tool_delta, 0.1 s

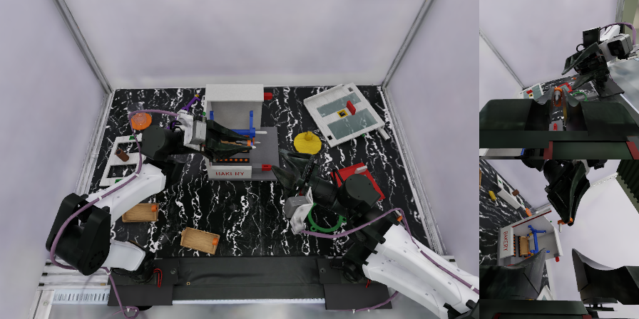R 88 646 380, -89 -9 44, 23 -93 28, 52. L 5 608 414, 97 -23 -10, -3 29 -96, 16. Camera 959, -1 86 52, 100 1 0

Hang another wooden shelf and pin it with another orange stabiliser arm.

R507506507495508526513 L500501503501499501484
